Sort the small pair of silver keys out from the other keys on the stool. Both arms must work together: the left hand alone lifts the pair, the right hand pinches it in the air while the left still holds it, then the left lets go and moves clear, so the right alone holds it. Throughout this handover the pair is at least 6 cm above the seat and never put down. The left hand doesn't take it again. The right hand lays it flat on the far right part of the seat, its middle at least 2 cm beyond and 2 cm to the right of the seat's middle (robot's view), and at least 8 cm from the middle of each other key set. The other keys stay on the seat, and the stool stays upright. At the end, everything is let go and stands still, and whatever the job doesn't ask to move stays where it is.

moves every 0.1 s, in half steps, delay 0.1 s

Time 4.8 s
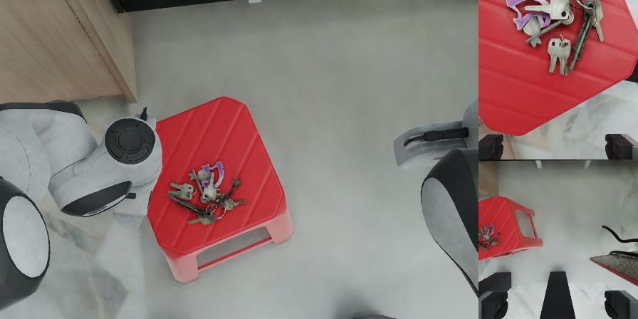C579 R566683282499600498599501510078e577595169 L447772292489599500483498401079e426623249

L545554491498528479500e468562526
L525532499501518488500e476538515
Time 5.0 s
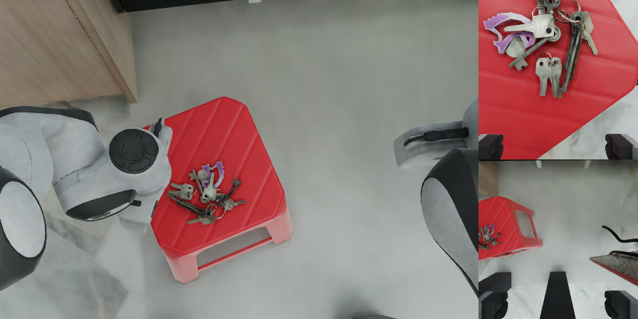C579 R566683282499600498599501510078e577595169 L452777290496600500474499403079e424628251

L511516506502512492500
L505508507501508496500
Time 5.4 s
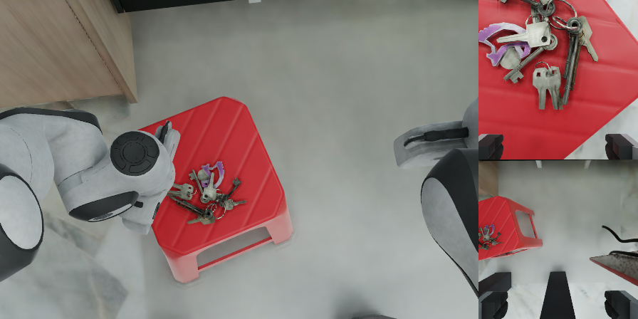C579 R566683282499600498599501510078e577595169 L454779290499600500470499405079e422631253

L504508501
L504508501
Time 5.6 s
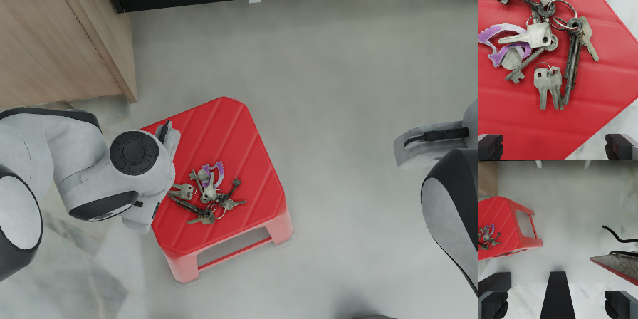C579 R566683282499600498599501510078e577595169 L454779290499600500469500405079e422631253

L504508501
L502508500
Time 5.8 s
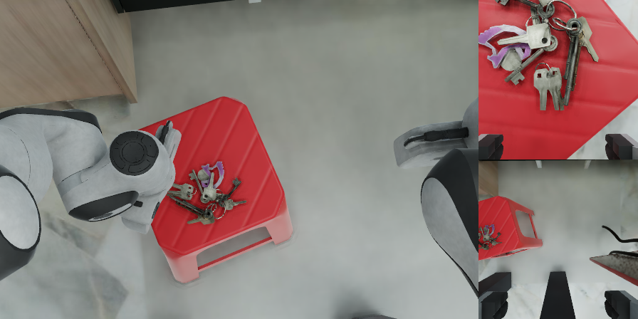C579 R566683282499600498599501510078e577595169 L454780290499600500468500405079e421632253

L502506500
hold
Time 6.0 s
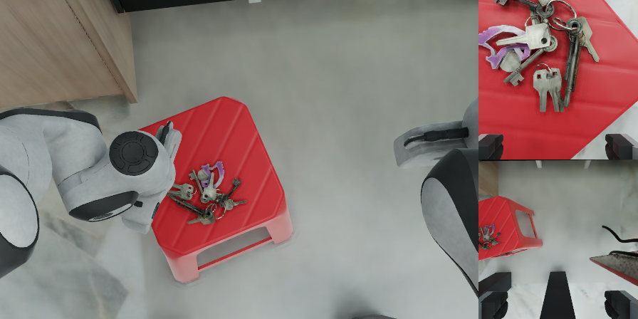C579 R566683282499600498599501510078e577595169 L454780290500600500468500405079e421632253

hold
hold
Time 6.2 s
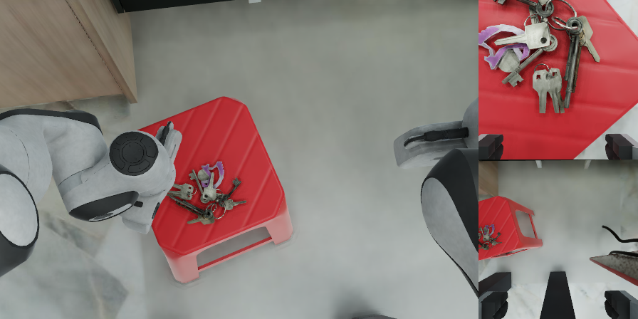C579 R566683282499600498599501510078e577595169 L455781290500600500468500405079e421633253

L500496500
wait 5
L502510500500500500465
L504522501500502500465
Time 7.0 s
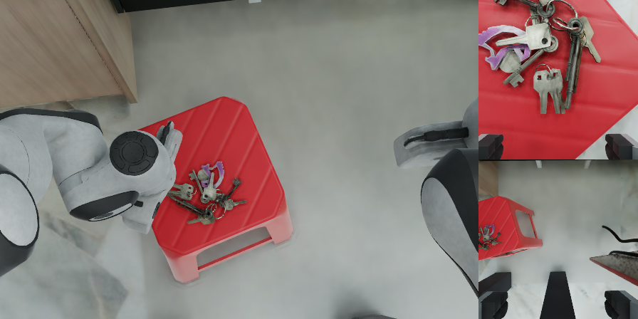C579 R566683282499600498599501510078e577595169 L455781290500600500468500405071e421633253

L508534500500502500481
L510544500
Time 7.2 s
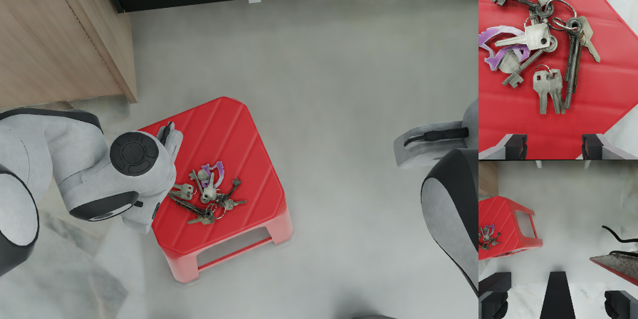C579 R566683282499600498599501510078e577595169 L455781290500600500466500406039e420633253

L510548500500500500508
L510544502
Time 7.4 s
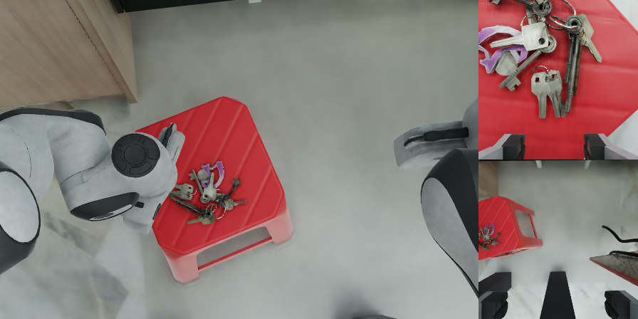C579 R566683282499600498599501510078e577595169 L455783290501600500465500406045e420635254

L508538502
L507534504500500502500
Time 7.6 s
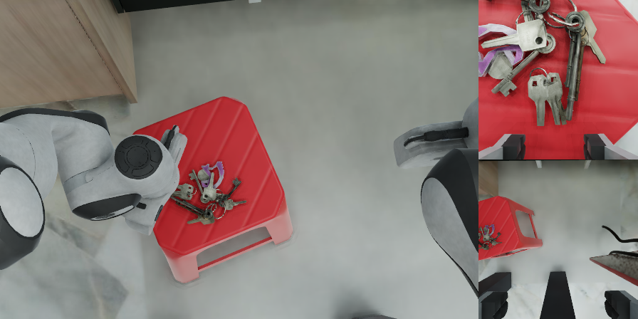C579 R566683282499600498599501510078e577595169 L456786290501600500464500407045e420637255

L505530503
L503526503
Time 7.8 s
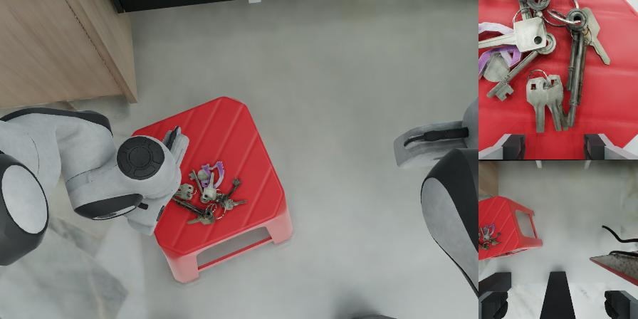C579 R566683282499600498599501510078e577595169 L457787290501600500464500407045e421639256

L502524502
L500522500
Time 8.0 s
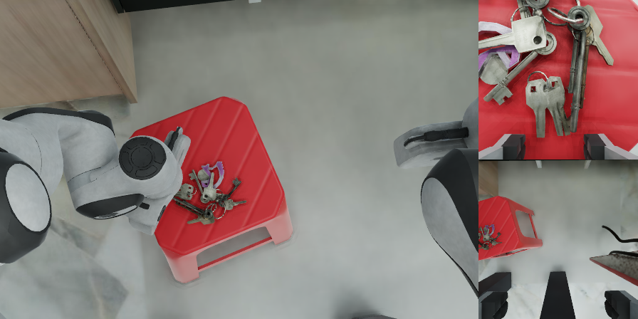C579 R566683282499600498599501510078e577595169 L457788290501600500463500407045e421640257

L500520500
L500518500
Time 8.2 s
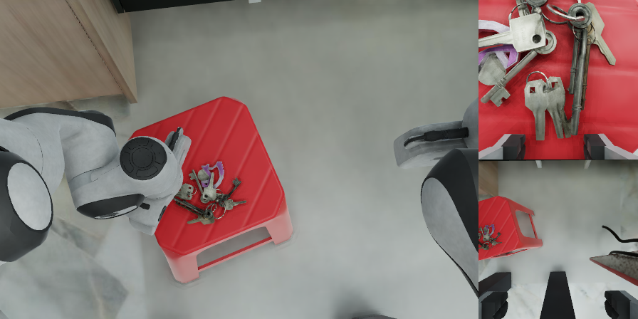C579 R566683282499600498599501510078e577595169 L457789290501600500463500407045e421641257

L500514502
L500512502
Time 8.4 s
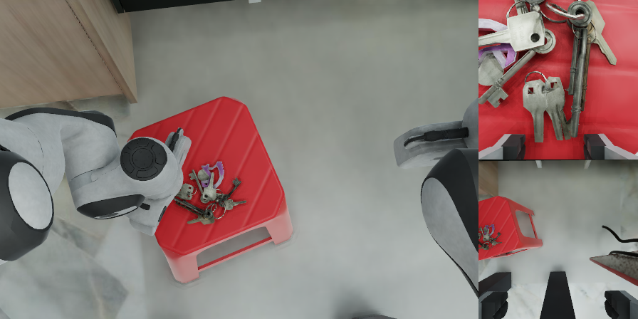C579 R566683282499600498599501510078e577595169 L457790290501600500463500407045e421641257

L500512502
L500512502
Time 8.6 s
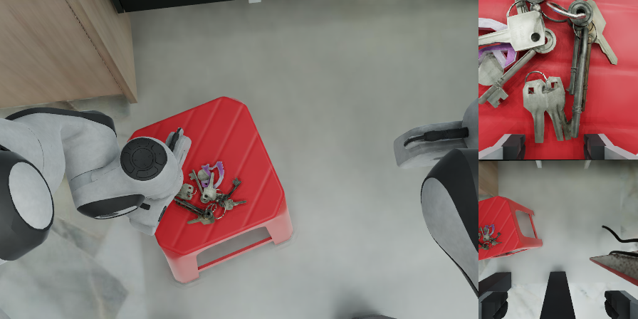C579 R566683282499600498599501510078e577595169 L457790290501600500463500407045e421641257

L502510500
L502508500
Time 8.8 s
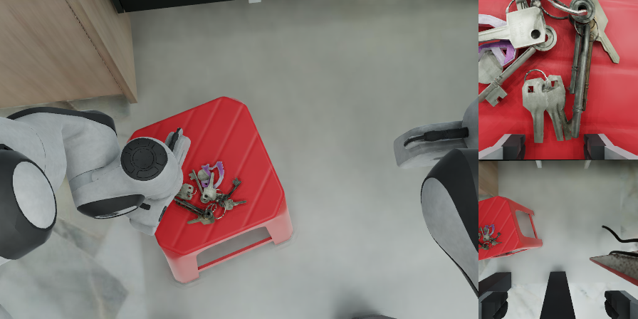C579 R566683282499600498599501510078e577595169 L457790290500600500464500407045e422642258

L502504500
hold
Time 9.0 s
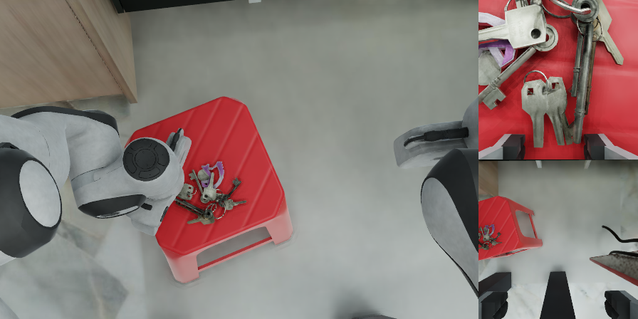C579 R566683282499600498599501510078e577595169 L457791290500600500464500407045e423642258

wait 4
R485512503503494503494 L500500500500500500494
R472524506509488506494 L500500502500500500494
